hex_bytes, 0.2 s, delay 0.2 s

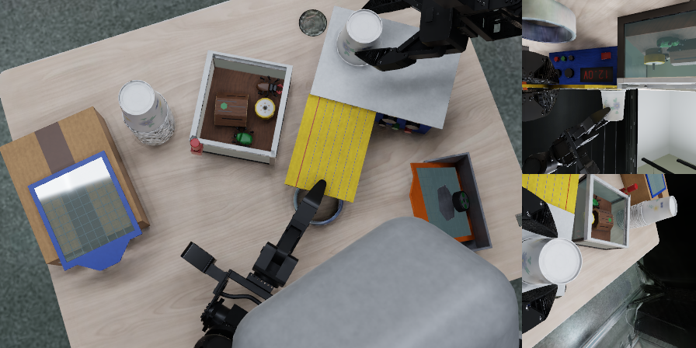R 153 1084 391, -76 64 10, 13 0 99, 62. L 92 1145 163, 51 0 86, 0 -100 0, 3. Camera 1233, 0 99 16, 100 0 0

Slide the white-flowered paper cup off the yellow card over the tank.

8008008008008008006097FD8237F5800800800FFF
